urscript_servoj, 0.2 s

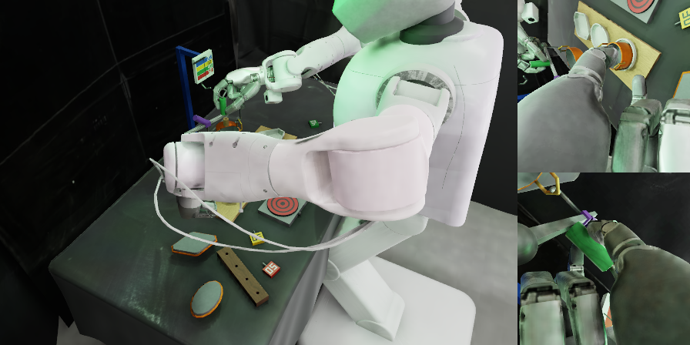R joints 68 -37 10 100 -72 -21 -27, 498 54 230, 15 82 -55, -98 18 0, 16, tips -41 -84 196, -40 -108 195, -24 -79 95, -4 -82 90, 15 -87 80. L joints 12 -110 66 105 -18 34 -28, 338 350 236, -31 -71 -64, 53 43 -73, 32, tips -46 76 196, -45 117 196, -25 78 98, -4 80 93, 15 85 83. Camera -16 879 870, 32 -66 -68, -90 -43 -2
servoj([1.1805, -0.6518, 0.1809, 1.7450, -1.2505, -0.3745, -0.4681]) # right
rq_move(211) # right
set_thumb([-0.041, -0.084, 0.196]) # right
set_index([-0.040, -0.108, 0.195]) # right
set_middle([-0.024, -0.079, 0.095]) # right
set_ring([-0.004, -0.082, 0.090]) # right
set_little([0.015, -0.087, 0.080]) # right
servoj([0.2169, -1.9171, 1.1547, 1.8359, -0.3125, 0.5929, -0.4839]) # left
rq_move(169) # left
set_thumb([-0.046, 0.076, 0.196]) # left
set_index([-0.045, 0.117, 0.196]) # left
set_middle([-0.025, 0.078, 0.098]) # left
set_ring([-0.004, 0.080, 0.093]) # left
set_little([0.015, 0.085, 0.083]) # left

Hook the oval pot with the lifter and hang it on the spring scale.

servoj([1.1876, -0.6379, 0.1889, 1.7006, -1.2349, -0.3519, -0.4381]) # right
rq_move(255) # right
set_thumb([-0.041, -0.083, 0.196]) # right
rq_move(163) # left
